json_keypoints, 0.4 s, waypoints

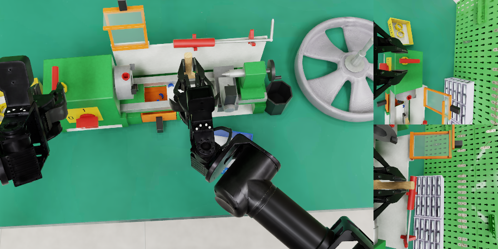R 602 20 202, 99 10 -13, 10 -99 0, 17. L 513 295 284, 78 4 -63, 6 -100 1, 36. Camera 139 38 1089, 35 -1 -94, -3 -100 0
{"right": {"points": [483.8, 8.0, 217.0, 600.4, 38.3, 202.0, 604.1, 1.8, 201.9]}, "left": {"points": [419.7, 289.7, 359.6, 514.7, 266.9, 284.7, 511.5, 322.4, 284.2]}}

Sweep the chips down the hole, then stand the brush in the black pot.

{"right": {"points": [489.1, 11.8, 210.2, 606.5, 32.7, 193.9, 608.3, 12.8, 193.7]}, "left": {"points": [419.5, 289.9, 359.6, 514.6, 266.8, 284.7, 511.3, 322.9, 284.2]}}
